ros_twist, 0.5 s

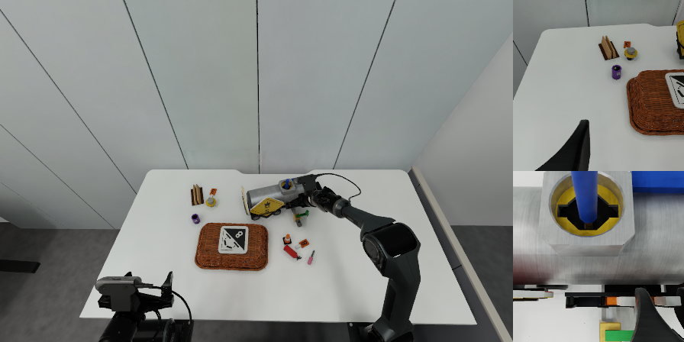R 468 -151 130, 55 14 -82, 26 -96 1, 23. L 110 316 311, 86 4 -52, 2 -100 -5, 100. Camera -60 24 955, 63 2 -77, 1 -100 -2

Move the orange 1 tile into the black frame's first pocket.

right_twist: {linear: {x: 0.003, y: -0.002, z: 0.001}, angular: {x: 0.01, y: 0.00, z: 0.00}}
right_gripper: {position: 0.000}
left_twist: {linear: {x: 0.000, y: 0.000, z: 0.000}, angular: {x: 0.00, y: 0.00, z: 0.00}}
left_gripper: {position: 0.100}
